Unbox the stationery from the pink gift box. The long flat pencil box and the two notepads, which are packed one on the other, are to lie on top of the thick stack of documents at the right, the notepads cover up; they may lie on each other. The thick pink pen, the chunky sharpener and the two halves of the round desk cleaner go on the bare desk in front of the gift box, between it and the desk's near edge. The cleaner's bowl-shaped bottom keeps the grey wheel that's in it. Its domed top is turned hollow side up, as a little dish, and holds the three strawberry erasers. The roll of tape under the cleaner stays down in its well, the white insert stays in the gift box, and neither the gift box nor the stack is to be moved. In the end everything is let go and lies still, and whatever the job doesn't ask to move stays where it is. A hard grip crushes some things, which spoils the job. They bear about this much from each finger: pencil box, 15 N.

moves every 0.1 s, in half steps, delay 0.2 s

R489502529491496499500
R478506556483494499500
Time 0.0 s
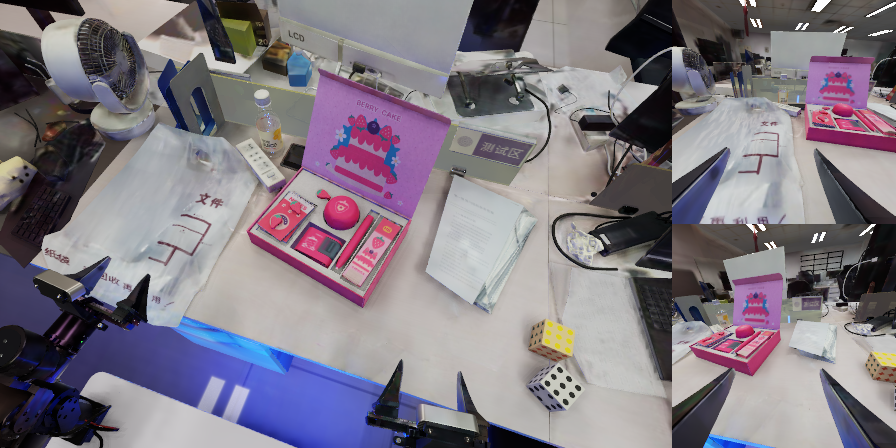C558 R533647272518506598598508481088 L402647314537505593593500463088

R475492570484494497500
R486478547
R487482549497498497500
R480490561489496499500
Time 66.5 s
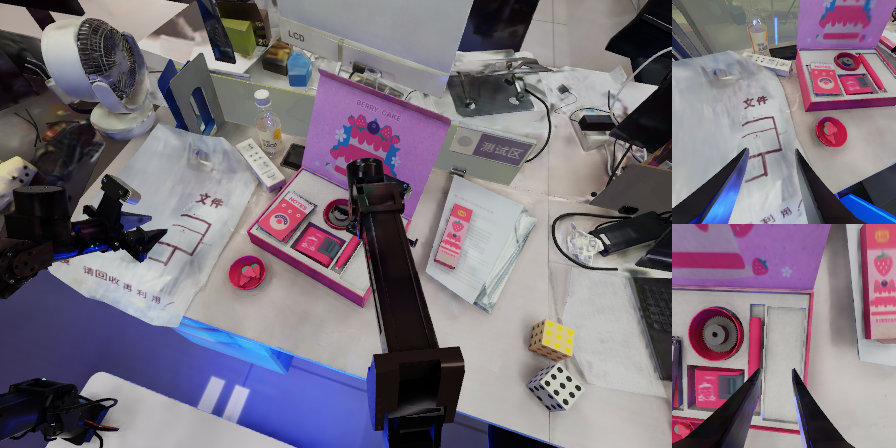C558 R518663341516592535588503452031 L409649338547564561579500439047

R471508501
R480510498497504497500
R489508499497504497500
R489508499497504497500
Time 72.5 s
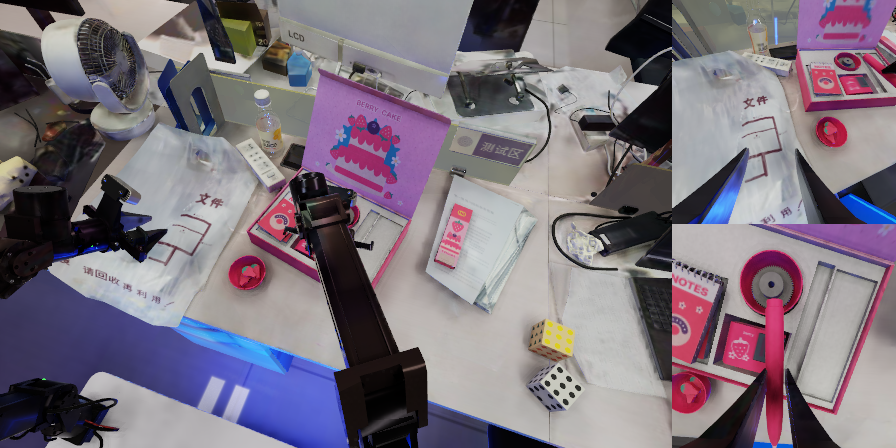C558 R494665335509593535598498478018 L409649338547564561579500439047

R428496467504454501490
R427496465503454501490
R427496465503452503490
R427498465503452503490
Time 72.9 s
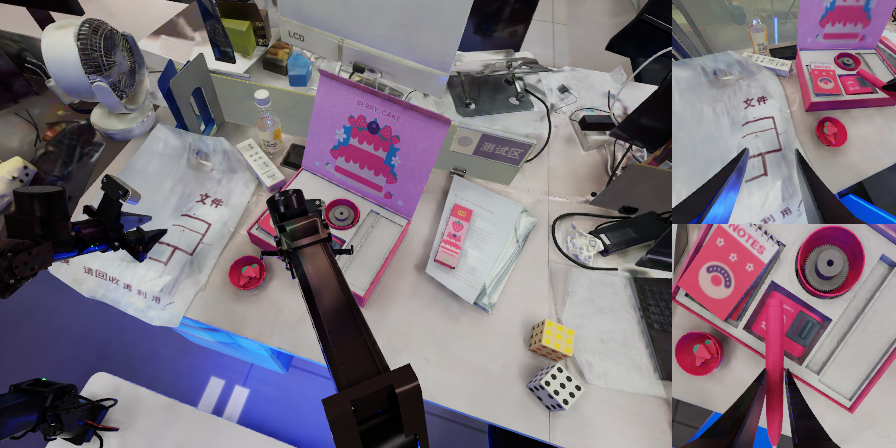C558 R482666328499593537600499505018 L409649338547564561579500439047

R427498465503454503490
R427498465503454501490
R429498463501454502490
R429498463501454504490
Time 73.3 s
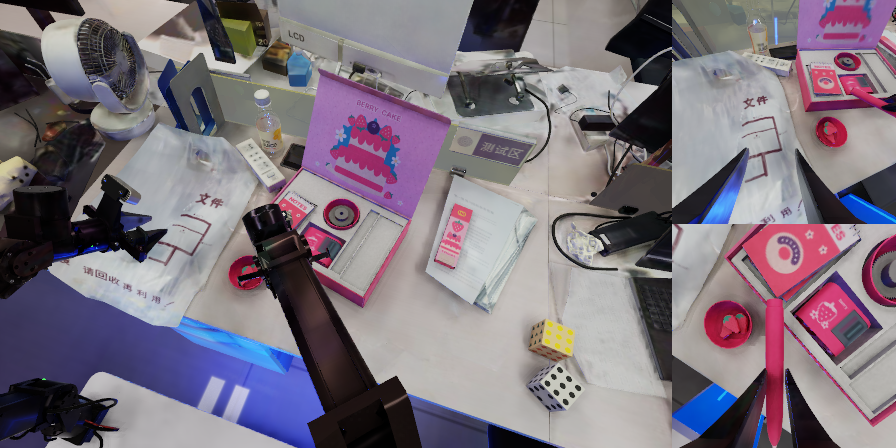C558 R470667321489593535595499532018 L409649338547564561579500439047

R428498461501454504490
R428498461503452503490
R430500462501452504490
R440506465501452502490
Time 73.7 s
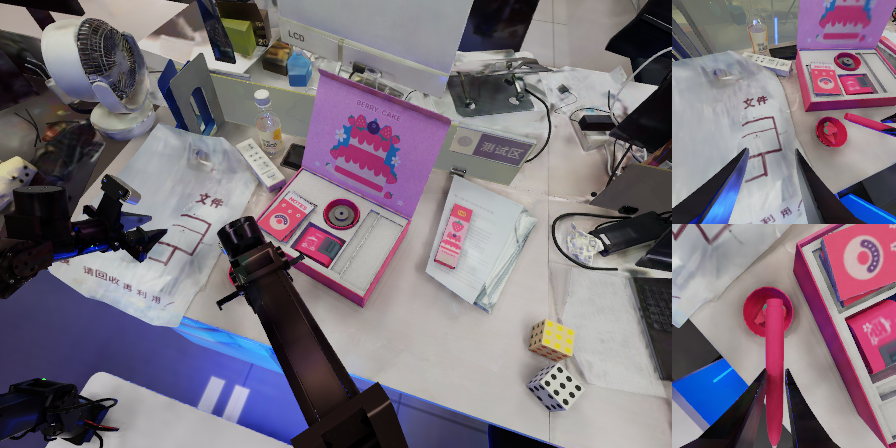C558 R458668314480593531582499557018 L409649338547564561579500439047

R446512471501454502490
R454534477501454502490
R460548482501452502490
R473554488499456503490
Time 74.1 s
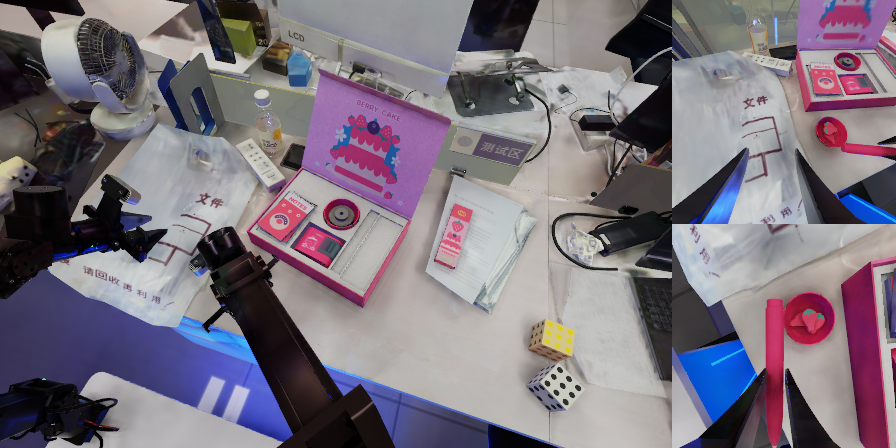C558 R449670308472593524564499577018 L409649338547564561579500439047

R483550493499460503490
R488538496499468504490
R491530497501480504490
R489526497499488504490
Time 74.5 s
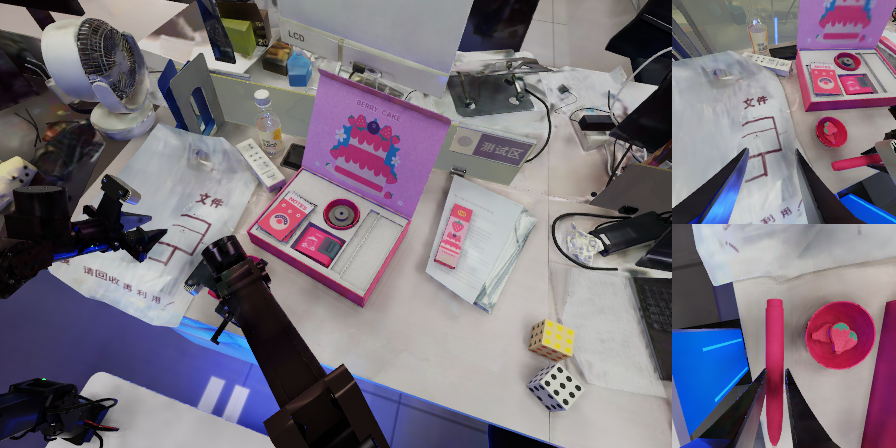C558 R446679306468593516544499590018 L409649338547564561579500439047

R489522497499492504490
R491514497499494504490
R491512497499496504490
R491512497
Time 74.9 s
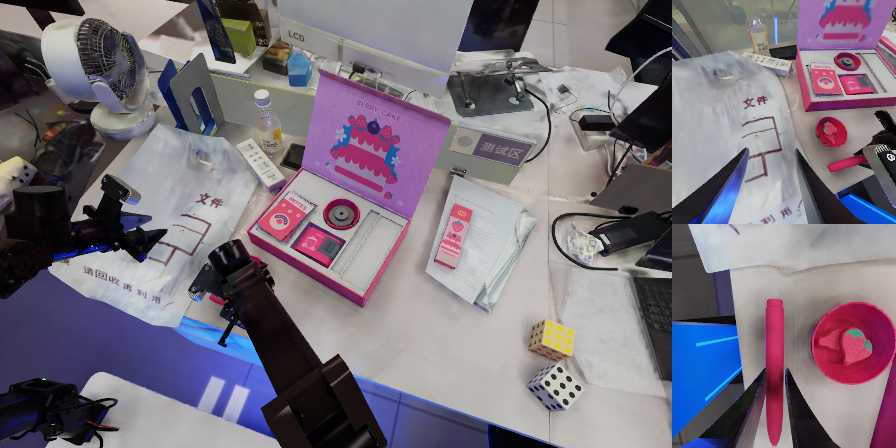C558 R446684306467593515538499592018 L409649338547564561579500439047

R491516497
R492516496
R492514496
R492508496
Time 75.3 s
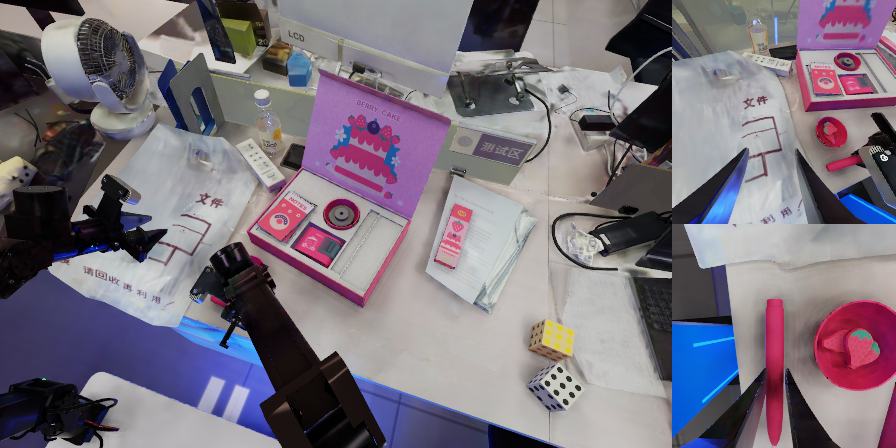C558 R446686306467593515538499592018 L409649338547564561579500439047

R491502497
R491500497
R490500495
R492500494
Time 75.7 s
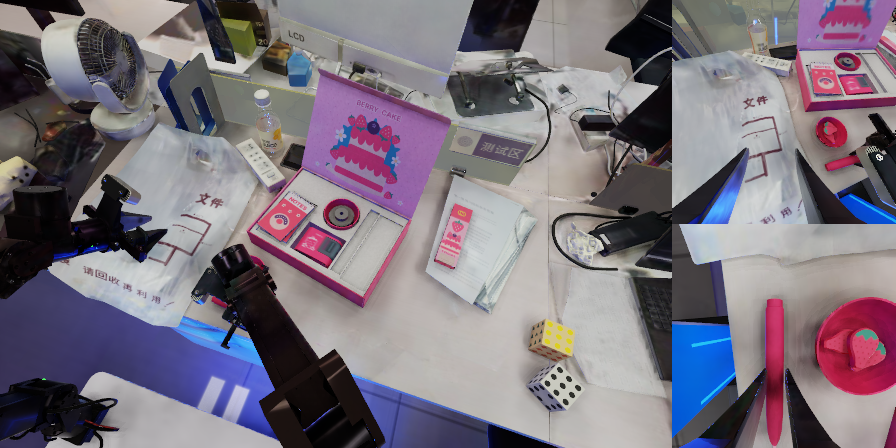C558 R446688306467593515538499592018 L409649338547564561579500439047

R492500496
R495500497
hold
hold
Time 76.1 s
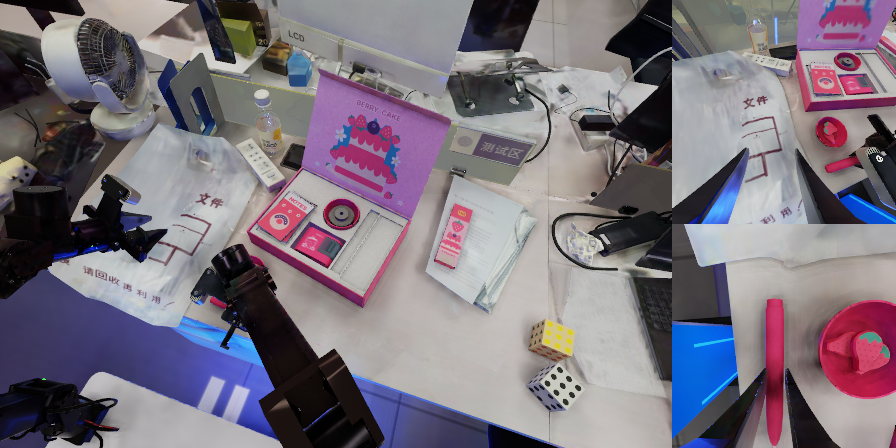C558 R445688306465593514537500593018 L409649338547564561579500439047

hold
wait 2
R500500500500500500514
R500500500500500500512
R500500500500500500508
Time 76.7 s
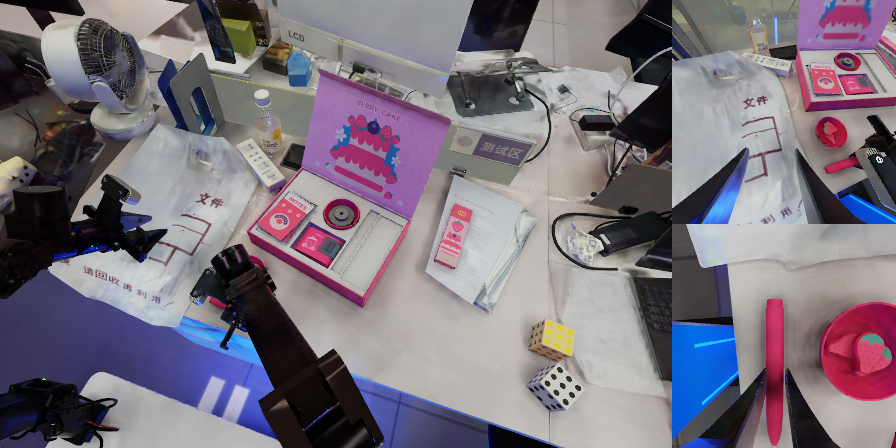C558 R445688306465593514537500593019 L409649338547564561579500439047

hold
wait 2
R500452500
R502402499
R522380516501502502500
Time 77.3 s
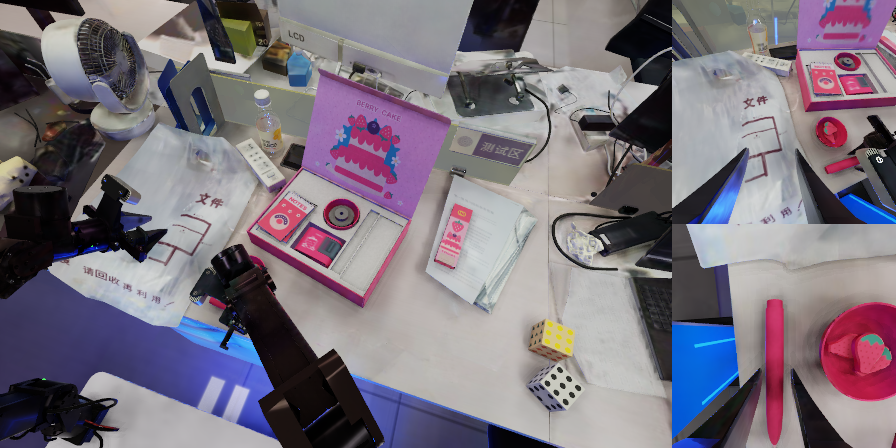C558 R445687306465593514537500593029 L409649338547564561579500439047

R544388530501504504500
R561442539499506503540
R568480545499506503540
R564496546501506502529
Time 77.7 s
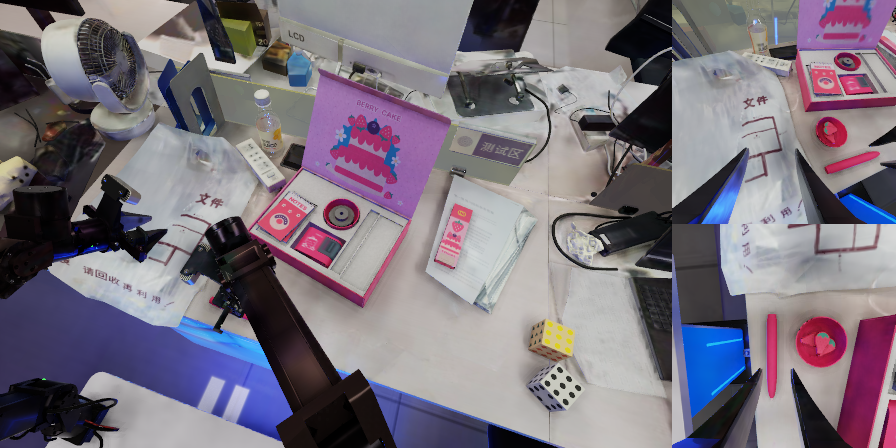C558 R448668310463591516538500592035 L409649338547564561579500439047

R540498533501502502509
R543500534501502504500
R549500539502504506500
R559500550502506506500
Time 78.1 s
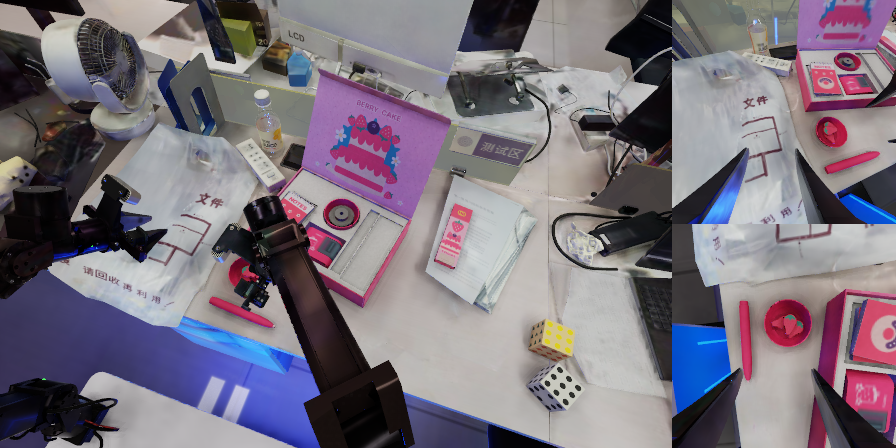C558 R459667318462591518542500591070 L409649338547564561579500439047

R545498540
R544498536501502504500
R544500538501502504500
R555500545501504504500
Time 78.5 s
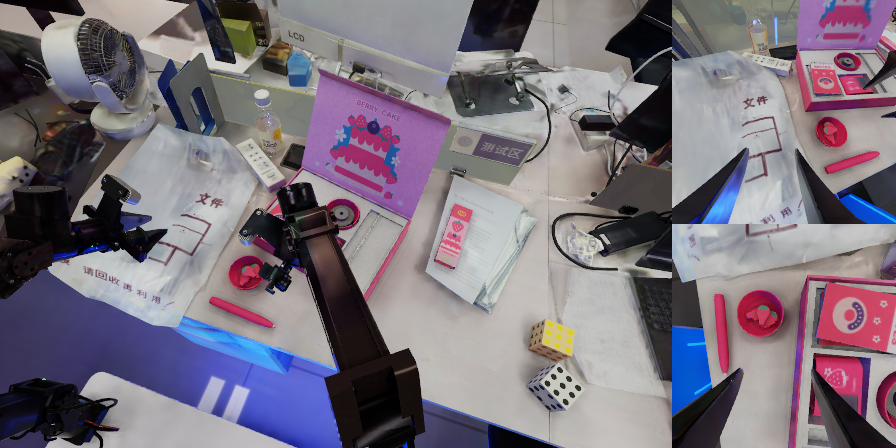C558 R468667327460589521545499589070 L409649338547564561579500439047

R547502535501504502500
R539500527499504504500
R527500523
R529500524499502504500
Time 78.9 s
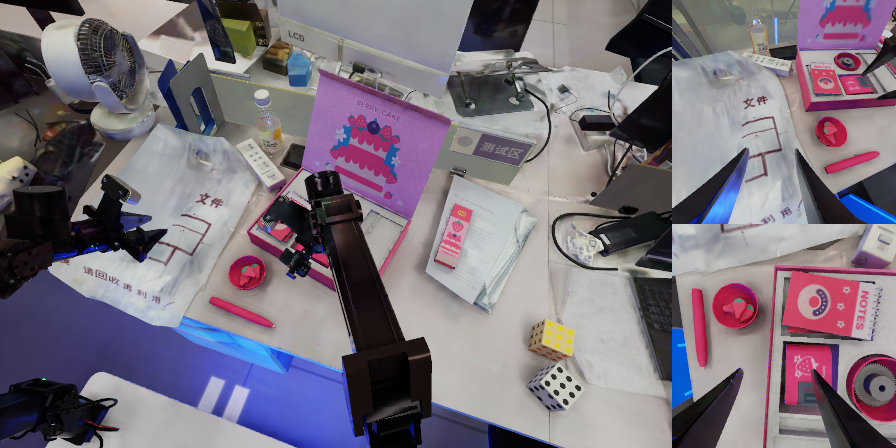C558 R477667334459588523548499588070 L409649338547564561579500439047

R527500518
R520500515501502502500
R516500510
R514500510
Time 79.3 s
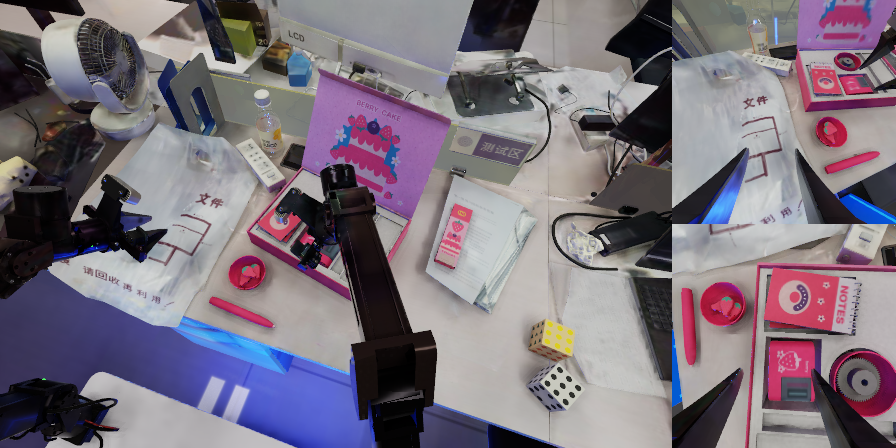C558 R482667339457587524549500587070 L409649338547564561579500439047

R514498510499502503500
R513498508
R515500508
R510500505
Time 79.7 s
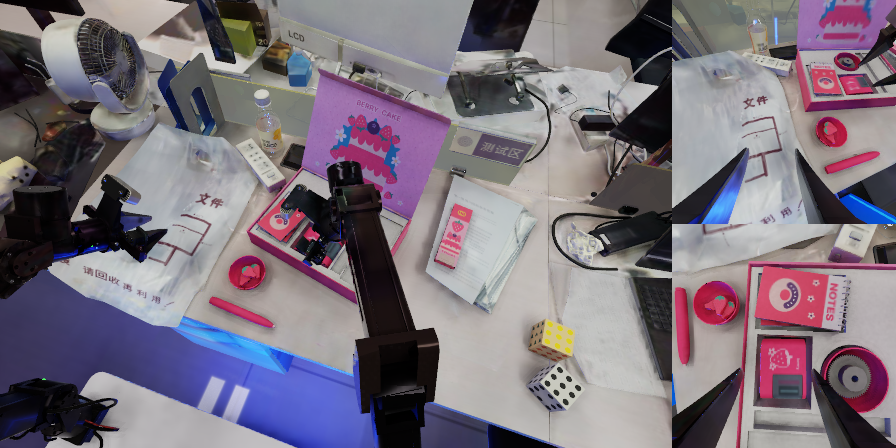C558 R484667341457587525550499587070 L409649338547564561579500439047

R507500502
hold
hold
hold
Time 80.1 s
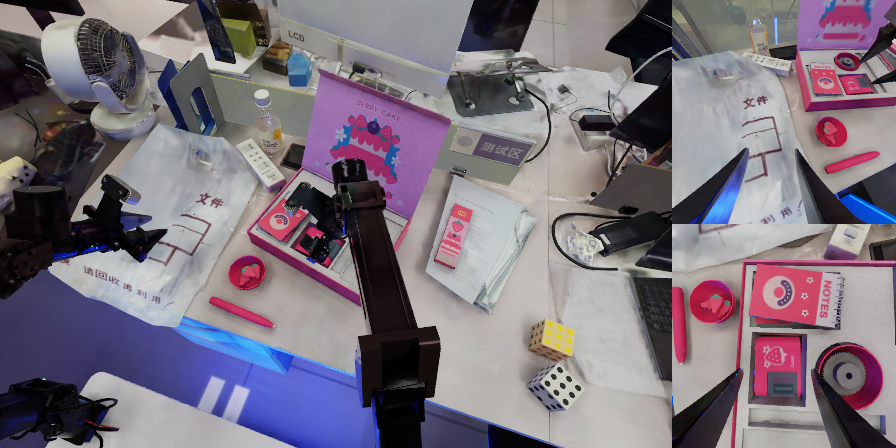C558 R486667342457587525550500587070 L409649338547564561579500439047

hold
hold
hold
hold
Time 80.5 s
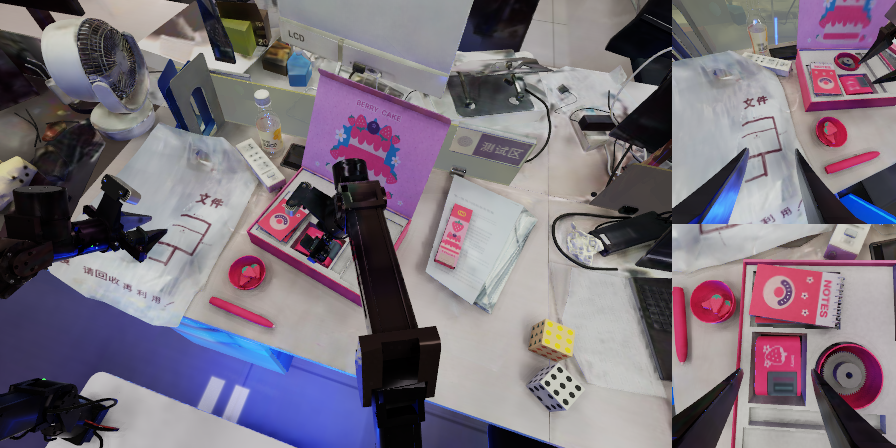C558 R486667342457587525550500587070 L409649338547564561579500439047

hold
R500516500
R500530500501502502500
R501530502
R502516506
R500506506
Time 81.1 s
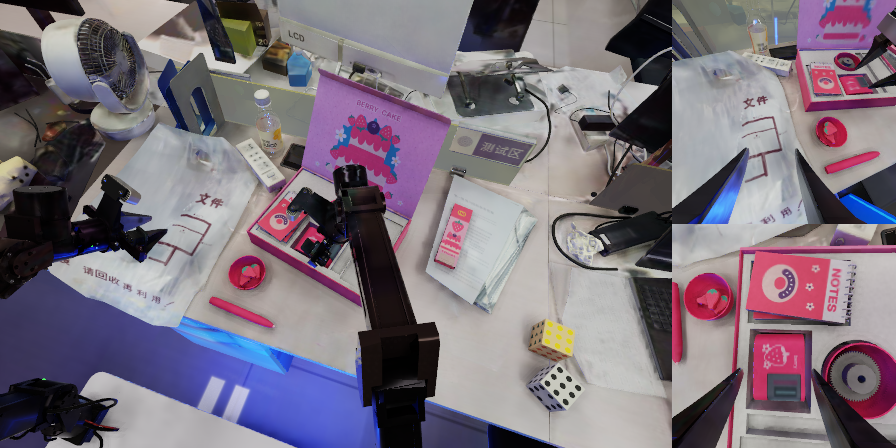C558 R486672341456587523550502587070 L409649338547564561579500439047

hold
R499500504
R499502504
hold
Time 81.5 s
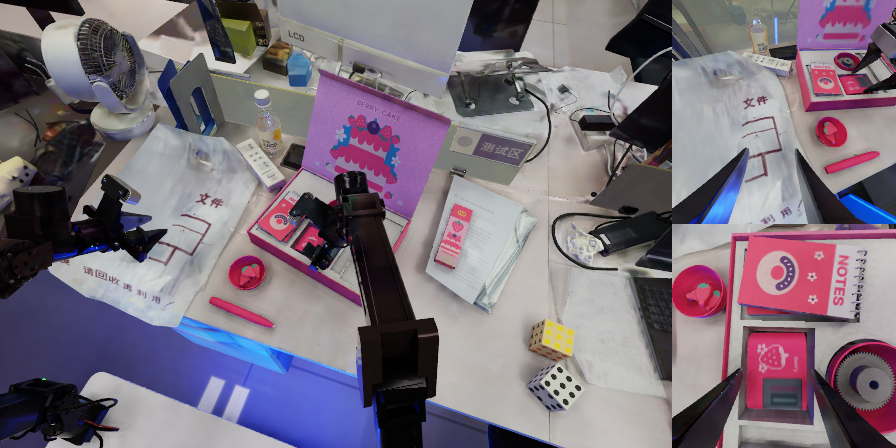C558 R486675341456587524550502587070 L409649338547564561579500439047

R499502503
R499504503
R499504503
hold
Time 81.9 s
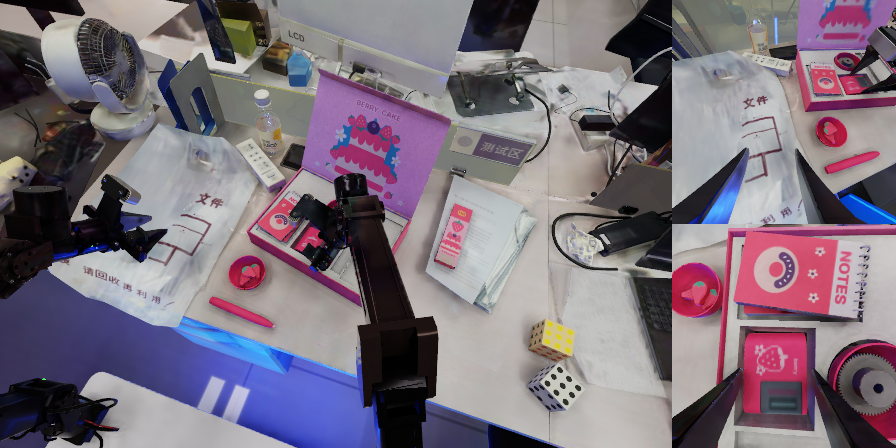C558 R486677342456587524550501587070 L409649338547564561579500439047

R501496502
R501494502
R501494502
R498496501
R498496501
R500494500
R500494500
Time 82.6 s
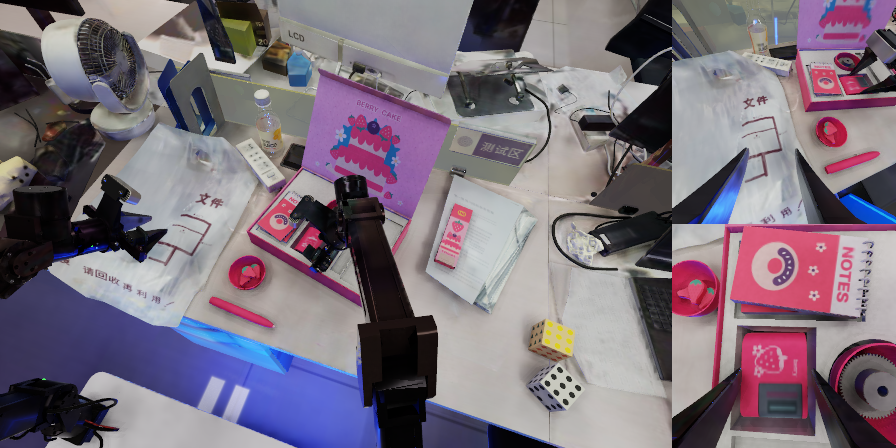C558 R486678342456586524550501587070 L409649338547564561579500439047

R498496501
hold
hold
R500498500502500499485
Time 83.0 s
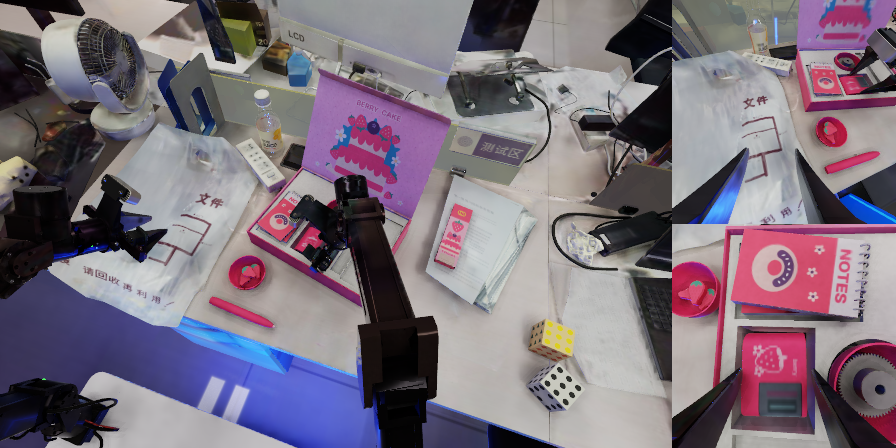C558 R486677342456586525550501586070 L409649338547564561579500439047

R500498500502500499485
R500500500499500498490
R501500502499500498490
R501500502500500500490
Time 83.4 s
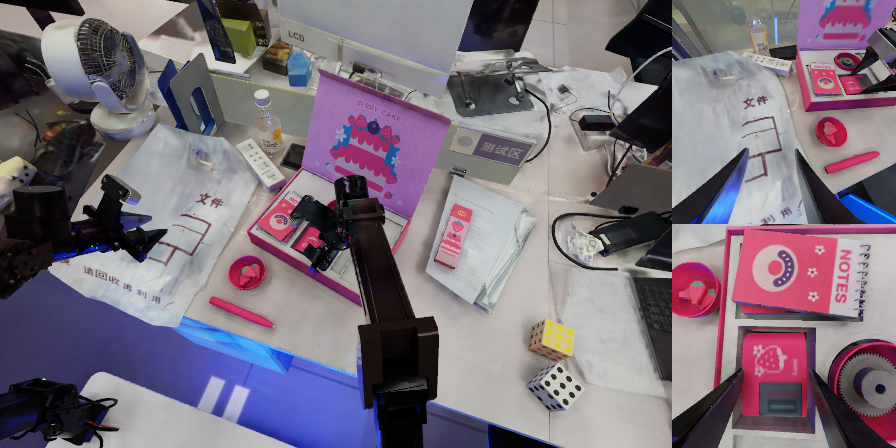C558 R486677342456586525550501586067 L409649338547564561579500439047

hold
hold
hold
hold
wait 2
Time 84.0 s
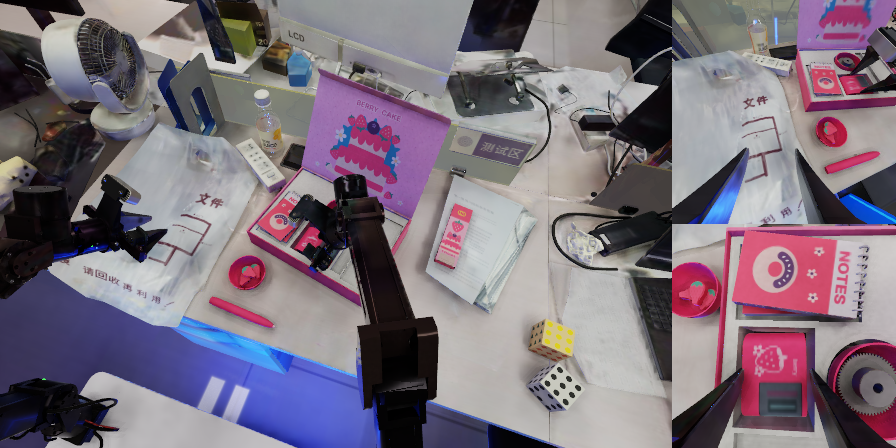C558 R486677342457587525550500586067 L409649338547564561579500439047

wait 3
R499466498
R499434498
R499412496
R499412492
R487432466496502499490
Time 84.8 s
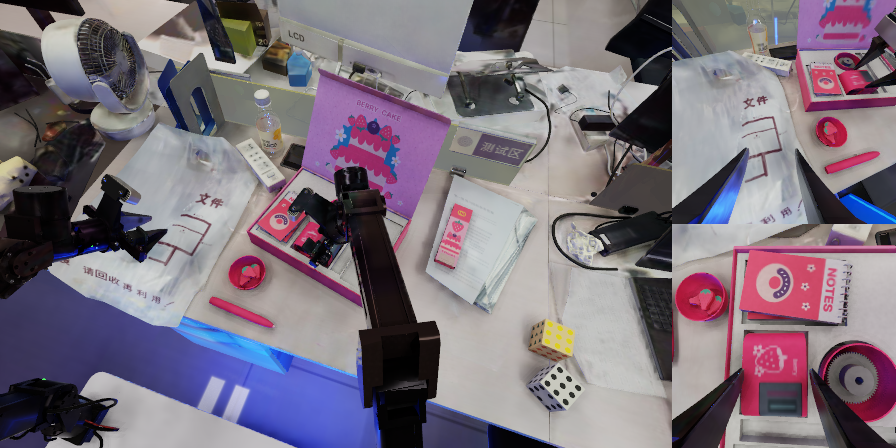C558 R486670343456586526550500586067 L409649338547564561579500439047

R475452443496504499490
R464476430496506499490
R460482435502508499490
R464494442504510499490
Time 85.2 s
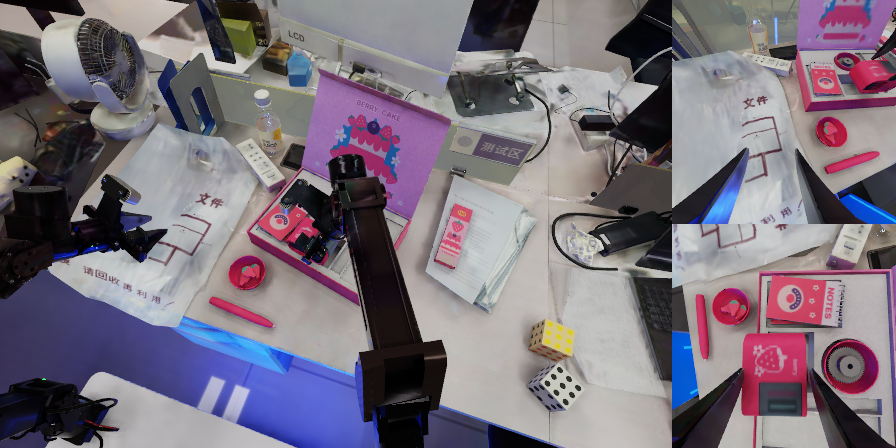C558 R483659336456587524551502586067 L409649338547564561579500439047

R466498442504512499490
R464498442506512498490
R465496444506512498490
R472520459506512498490
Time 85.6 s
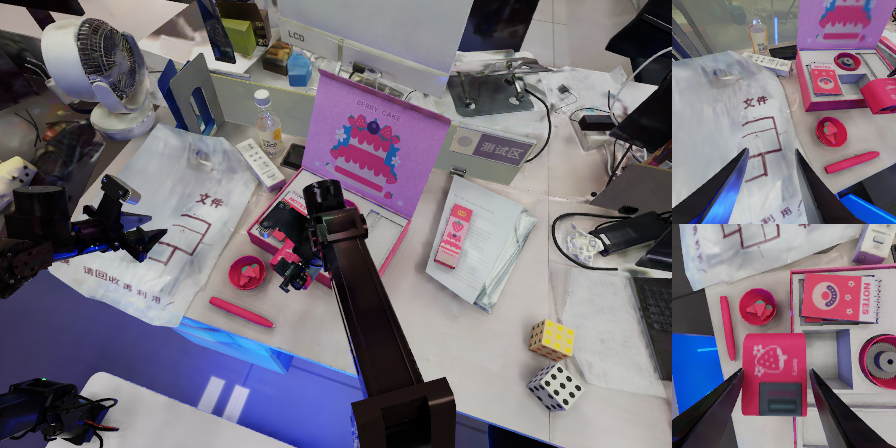C558 R476659323458587525555503583067 L409649338547564561579500439047

R482544470504512499490
R491546484504512499490
R495540497504510499490
R499530509506508500490
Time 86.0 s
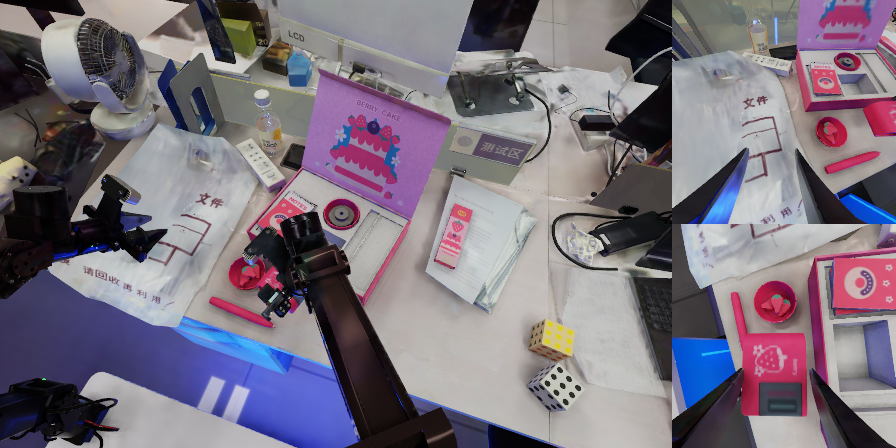C558 R471666313460587527559502580067 L409649338547564561579500439047

R501528510506508500490
R503518508504506499490
R503518508
R502518506
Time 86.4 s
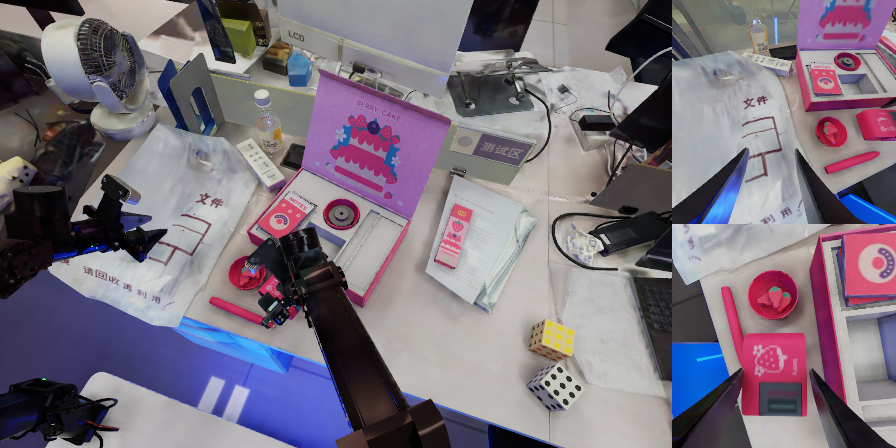C558 R470672313460587530562502578067 L409649338547564561579500439047

R501522504
R501514504
R502510506
R502512506
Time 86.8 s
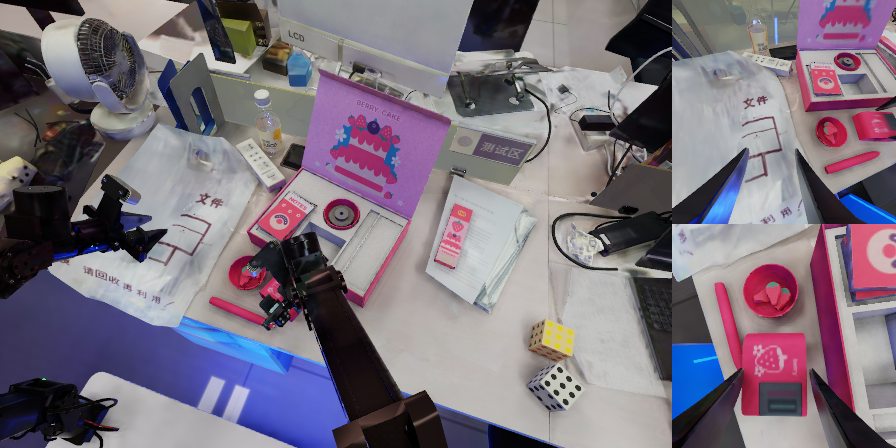C558 R470675313460587530563502578067 L409649338547564561579500439047

R504516505
R503518503
R503512503
R504506505
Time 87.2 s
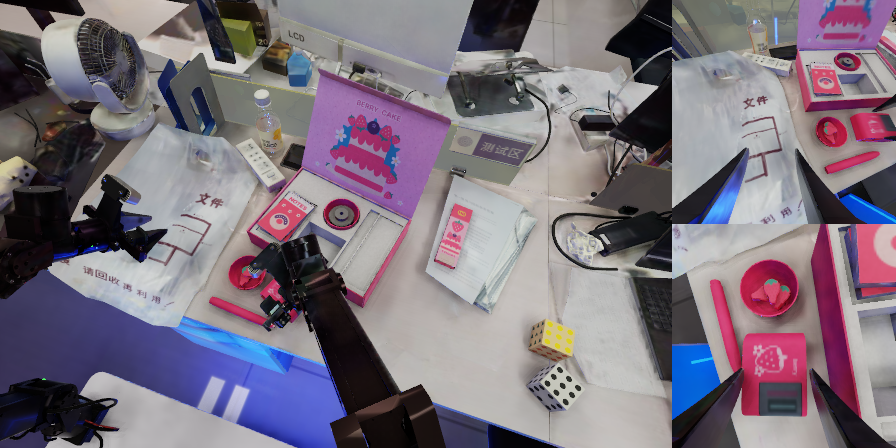C558 R470678313460586530563502578067 L409649338547564561579500439047

R502502506
R504502505
R504500505
R504500505
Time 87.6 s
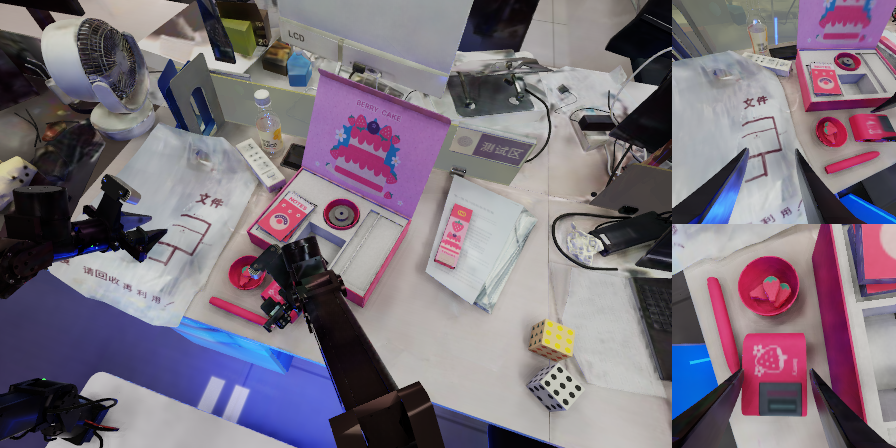C558 R470679313460586530563502578067 L409649338547564561579500439047

hold
hold
hold
hold
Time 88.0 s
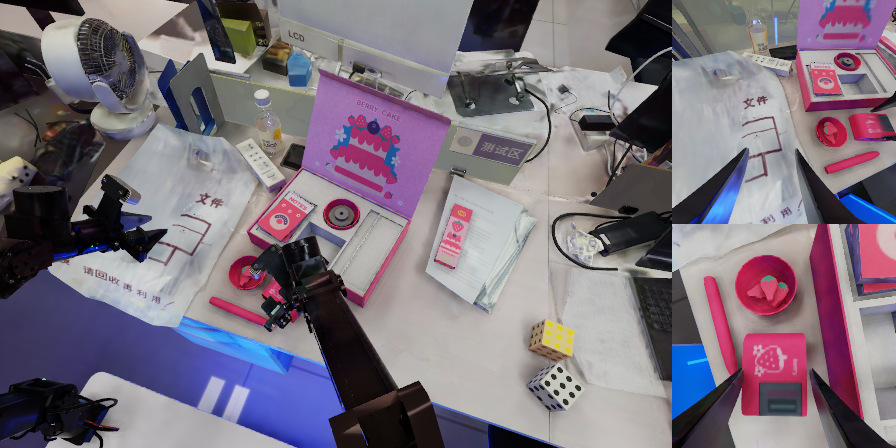C558 R470679313461587531563501577067 L409649338547564561579500439047

hold
R498500501500500500514
R498498501502500499510
R500500500500500500506
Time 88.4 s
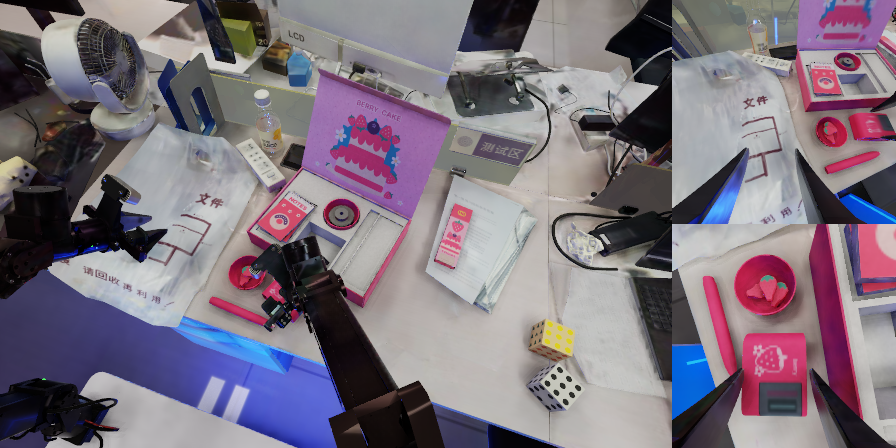C558 R470679313461587531564501577068 L409649338547564561579500439047

R501502496
R503502495
R503502495
R508462504
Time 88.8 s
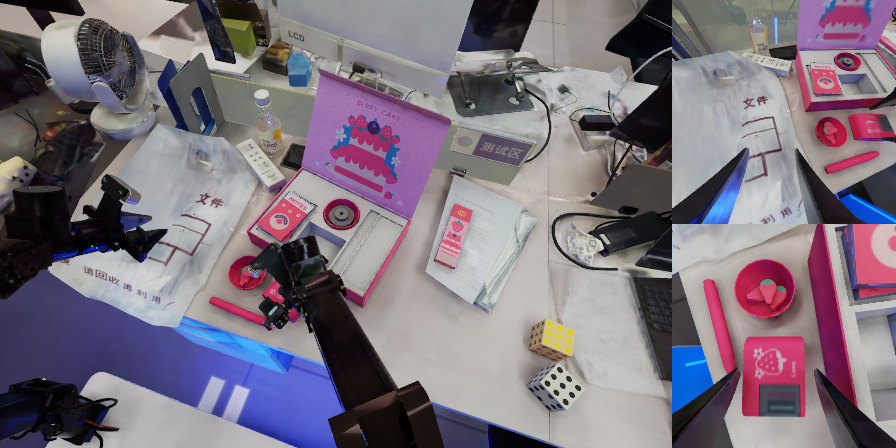C558 R470678314461586532563500577077 L409649338547564561579500439047

R513420513
R526422534503512501511
R538450544503524503511
R535484535500522500507
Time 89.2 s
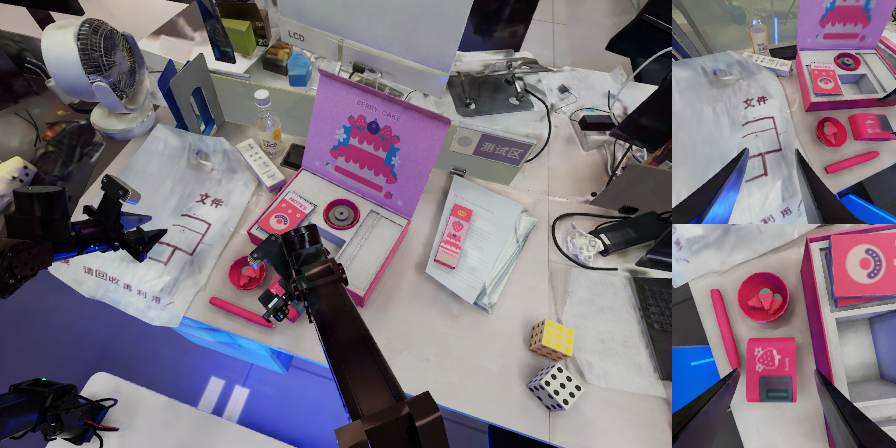C558 R471670317461586533565500576079 L409649338547564561579500439047

R535494543500524500500
R539498553501524502500
R545498559501526502500
R545498561503528501500
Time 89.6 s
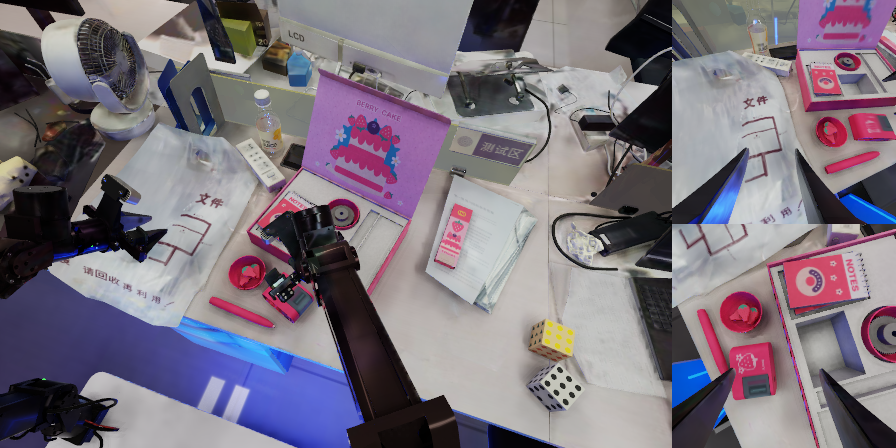C558 R477665325466585540575499566087 L409649338547564561579500439047

R544498561503528501500
R543498559503526503500
R545498561503528503500
R545496559503528501500
